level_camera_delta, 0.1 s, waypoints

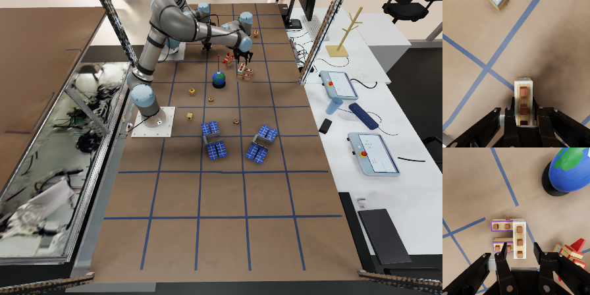R 145 893 1213, 1 100 1, -91 1 41, 55. L -134 970 1510, 0 100 1, 62 0 -78, 32. Camera 991, -1 87 49, 100 1 0

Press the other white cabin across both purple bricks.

R500500499499499499501 L500500500500501500468
